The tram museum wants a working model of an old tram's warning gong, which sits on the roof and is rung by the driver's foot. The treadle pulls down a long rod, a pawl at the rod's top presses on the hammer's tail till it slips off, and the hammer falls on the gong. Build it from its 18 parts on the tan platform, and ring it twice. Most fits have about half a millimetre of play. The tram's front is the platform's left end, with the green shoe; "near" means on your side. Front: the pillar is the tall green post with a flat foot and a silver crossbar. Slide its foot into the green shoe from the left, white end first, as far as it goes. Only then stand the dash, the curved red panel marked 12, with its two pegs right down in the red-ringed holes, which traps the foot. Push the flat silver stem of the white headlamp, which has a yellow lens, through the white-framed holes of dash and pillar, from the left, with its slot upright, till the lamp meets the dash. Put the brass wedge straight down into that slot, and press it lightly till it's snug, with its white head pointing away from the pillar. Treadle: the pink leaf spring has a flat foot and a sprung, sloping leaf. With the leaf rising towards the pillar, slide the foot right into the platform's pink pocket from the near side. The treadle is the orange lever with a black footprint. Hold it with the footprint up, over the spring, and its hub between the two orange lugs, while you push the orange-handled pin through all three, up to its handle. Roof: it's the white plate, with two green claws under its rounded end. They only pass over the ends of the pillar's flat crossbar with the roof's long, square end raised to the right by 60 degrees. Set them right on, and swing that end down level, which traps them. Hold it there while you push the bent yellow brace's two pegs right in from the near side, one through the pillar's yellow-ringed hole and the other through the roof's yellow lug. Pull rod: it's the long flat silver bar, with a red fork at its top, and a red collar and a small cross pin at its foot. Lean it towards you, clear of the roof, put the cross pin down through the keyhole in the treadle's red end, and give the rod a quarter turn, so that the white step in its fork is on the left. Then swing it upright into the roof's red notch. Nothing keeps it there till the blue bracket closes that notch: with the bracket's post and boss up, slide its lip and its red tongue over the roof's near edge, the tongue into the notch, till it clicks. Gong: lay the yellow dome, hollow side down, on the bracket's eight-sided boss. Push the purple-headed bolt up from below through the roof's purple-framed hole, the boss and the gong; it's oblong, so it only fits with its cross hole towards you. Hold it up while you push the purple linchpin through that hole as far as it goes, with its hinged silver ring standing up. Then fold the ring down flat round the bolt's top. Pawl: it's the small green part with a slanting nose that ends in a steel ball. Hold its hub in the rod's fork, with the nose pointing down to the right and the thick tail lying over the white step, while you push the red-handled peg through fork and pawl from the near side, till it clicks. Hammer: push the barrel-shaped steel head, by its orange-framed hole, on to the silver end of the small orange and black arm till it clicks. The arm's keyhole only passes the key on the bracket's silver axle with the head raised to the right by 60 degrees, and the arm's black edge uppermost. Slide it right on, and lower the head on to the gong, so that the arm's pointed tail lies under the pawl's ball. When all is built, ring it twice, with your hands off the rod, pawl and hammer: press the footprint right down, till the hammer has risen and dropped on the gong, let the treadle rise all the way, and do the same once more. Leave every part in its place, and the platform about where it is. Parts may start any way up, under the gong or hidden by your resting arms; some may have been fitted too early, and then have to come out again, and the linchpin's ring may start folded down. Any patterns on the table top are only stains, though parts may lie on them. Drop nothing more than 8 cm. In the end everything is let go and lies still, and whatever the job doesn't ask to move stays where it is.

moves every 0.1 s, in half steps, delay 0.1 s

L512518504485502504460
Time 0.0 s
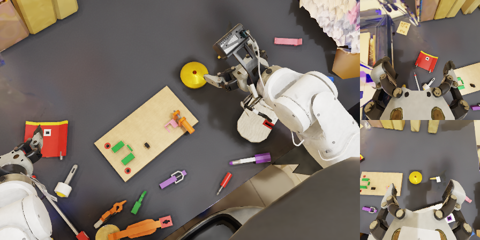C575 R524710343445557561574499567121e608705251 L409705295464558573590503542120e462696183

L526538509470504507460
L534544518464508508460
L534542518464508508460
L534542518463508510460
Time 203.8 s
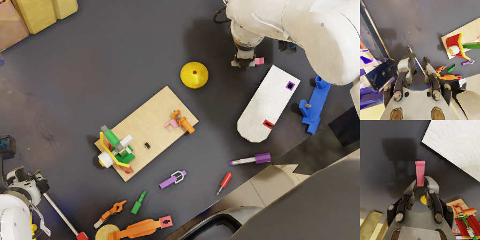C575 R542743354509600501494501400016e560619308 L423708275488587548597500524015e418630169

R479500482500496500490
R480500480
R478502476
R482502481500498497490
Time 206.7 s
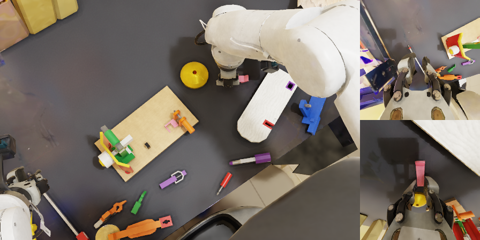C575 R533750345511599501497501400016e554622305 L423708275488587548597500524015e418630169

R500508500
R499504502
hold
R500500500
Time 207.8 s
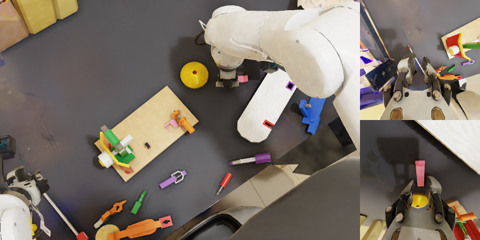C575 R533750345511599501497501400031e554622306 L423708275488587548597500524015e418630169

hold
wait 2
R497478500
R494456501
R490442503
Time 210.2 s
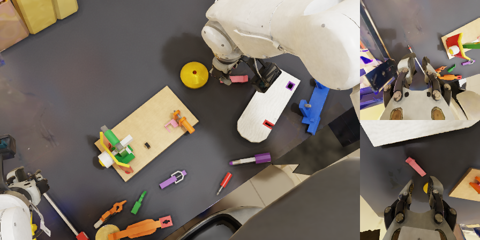C575 R532739345511599501430509429037e558614305 L423708275488587548597500524015e418630169

R502500501504538501500
R500500500504538501500
R499500502504538501500
R500500500503538500500
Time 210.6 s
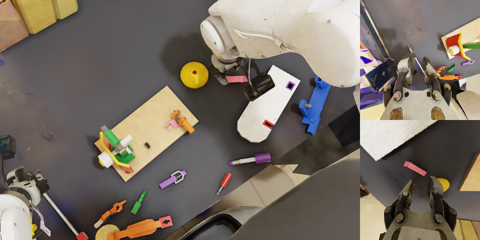C575 R533739345511599501413510452037e559614306 L423708275488587548597500524015e418630169

R502502501503538500500
R500502503506538499500
R502502501506538499500
R500502500504538501500
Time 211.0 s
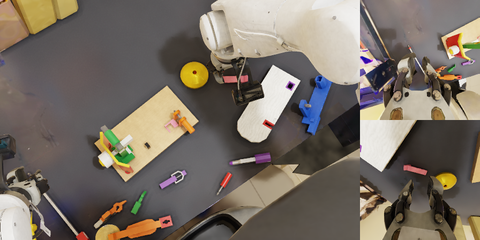C575 R533739345512599501403512479037e560614307 L423708275488587548597500524015e418630169

R503502500504540501500
R503502500504538501500
R501502498503538500500
R501502498503538500500
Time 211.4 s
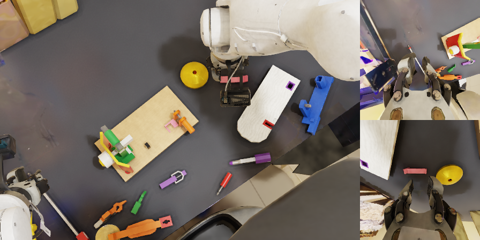C575 R533739344512599500401512507037e563615308 L423708275488587548597500524015e418630169

R502502501504538501500
R503500502504538501500
R503502500503538500500
R503502500503538500500
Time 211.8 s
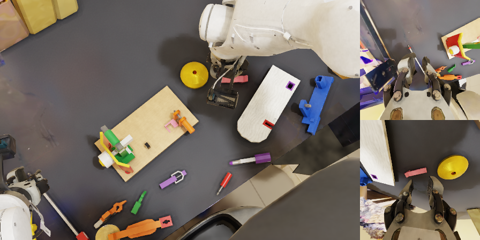C575 R533739344512599500407511535037e564616309 L423708275488587548597500524015e418630169

R503502500504538501500e486496492
R503500502506538499500e480494490
R506498505505536496500
R505498504504538498500
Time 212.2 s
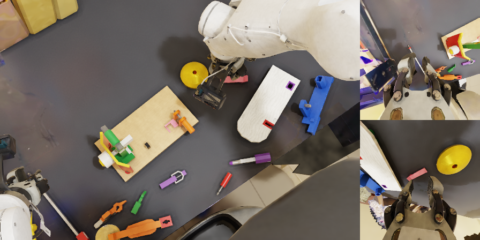C575 R533739344511599499421509560037e562615308 L423708275488587548597500524015e418630169

R505500504506538499500
R502500504506538499500
R503498502504538498500
R502498504506536499500
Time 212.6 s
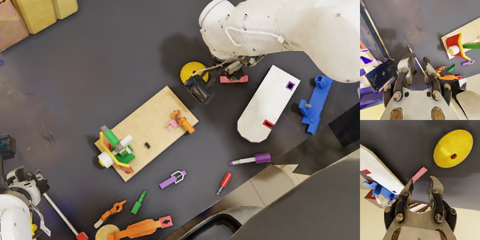C575 R533739343511599499441508581037e561615308 L423708275488587548597500524015e418630169

R504500505506536499500
R506500502504538498500
R505500504504538498500
R503500502504538498500
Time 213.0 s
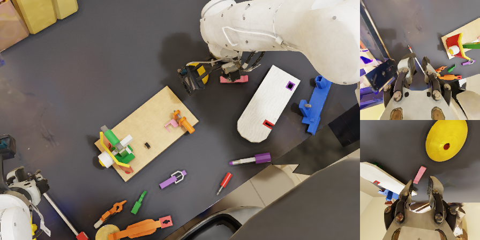C575 R533739343511599499466505594037e560615307 L423708275488587548597500524015e418630169

R503500502506538499500
R503502502506536499500
R504500501503536500500
R503500500503538500500
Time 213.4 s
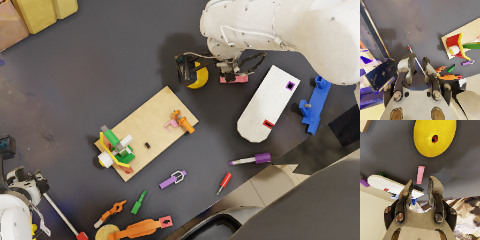C575 R532739343511599499493502600037e560615307 L423708275488587548597500524015e418630169

R503500500503522500500
hold
hold
hold
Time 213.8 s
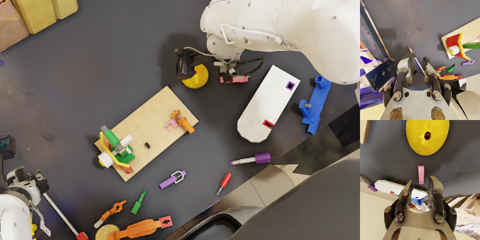C575 R533739343511599499503501600037e560615307 L423708275488587548597500524015e418630169

hold
R500506503500500500494
R502512501500500500494
R503514500
R503514500
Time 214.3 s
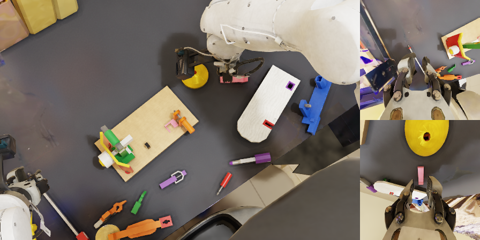C575 R533740343511599499503501600032e560617308 L423708275488587548597500524015e418630169

R503516502
R504514501
R504514501
R504516501
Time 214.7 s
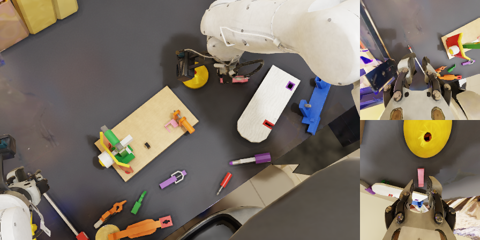C575 R533743344511599499502501600032e560618308 L423708275488587548597500524015e418630169

R504514501
R504514501
R504514501
R504516501
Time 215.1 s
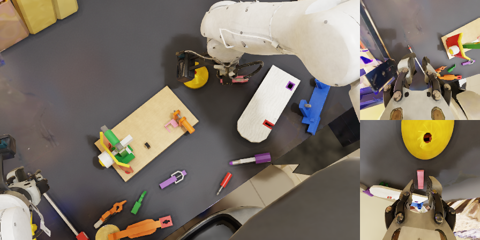C575 R533745344511599499503501600032e559620308 L423708275488587548597500524015e418630169

R504516501
R504516501
R506514499
R504514501
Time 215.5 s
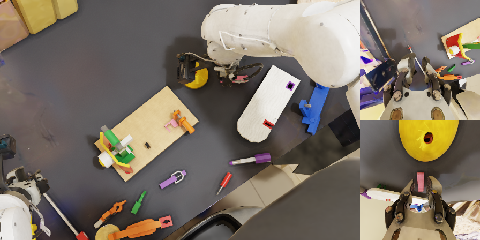C575 R533748344511599499503501600032e559623309 L423708275488587548597500524015e418630169

R504514501
R504514501
R504508501
R504504501
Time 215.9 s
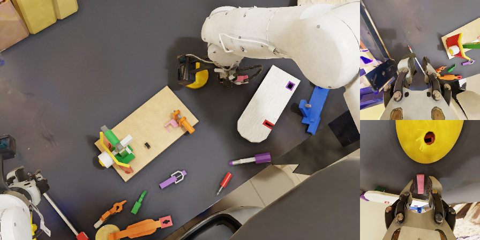C575 R534750344511599499503501600032e559624309 L423708275488587548597500524015e418630169

hold
hold
R503502500500500497469
R503502500500500497469
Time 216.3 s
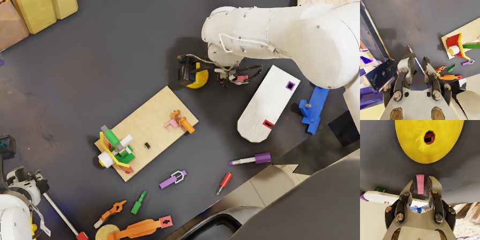C575 R534750344512599499503500600019e559624309 L423708275488587548597500524015e418630169

R500502500500500500482
R500502497500500500485
R501502498500500500485
R501502498498500499485
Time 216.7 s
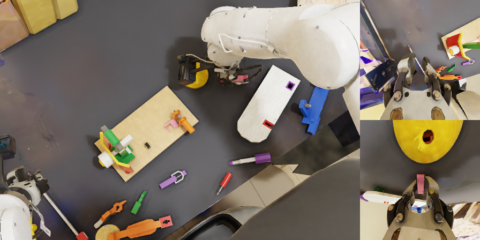C575 R534750344512599500503500600016e559624309 L423708275488587548597500524015e418630169

R501478498
R501456498
R498440503
R496440502
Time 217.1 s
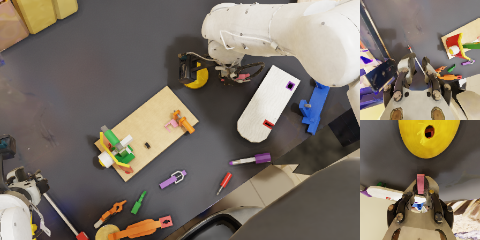C575 R535744344512599499503501600016e560620308 L423708275488587548597500524015e418630169

R497462500
R496484502
hold
hold
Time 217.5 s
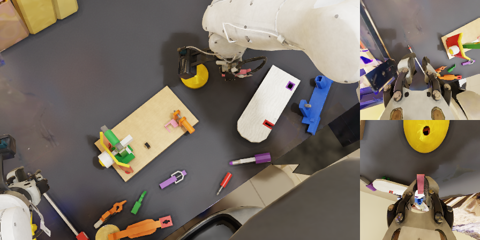C575 R534739344512599499503501600016e561615307 L423708275488587548597500524015e418630169

hold
R490490473498492509490
R482480447495486516490
R482476437494484515490
R481476438495484516490
R480476433494484518490
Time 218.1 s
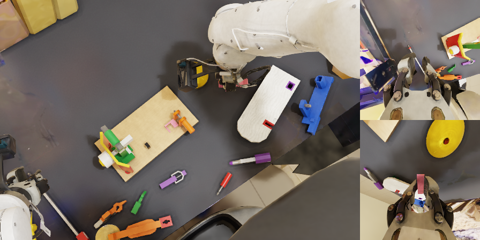C575 R530736332501600496491504600016e565607306 L423708275488587548597500524015e418630169

R482476437492484517490
R481476438494484518490
R479474434494482518490
R481476436492484517490
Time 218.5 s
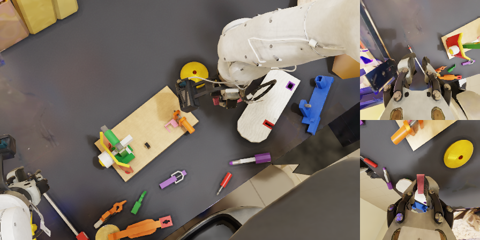C575 R527732321490599491480506598016e569602305 L423708275488587548597500524015e418630169

R471478441493482520490
R465478444493480522490
R473484460495486516490
R464488468494484518490e517508510
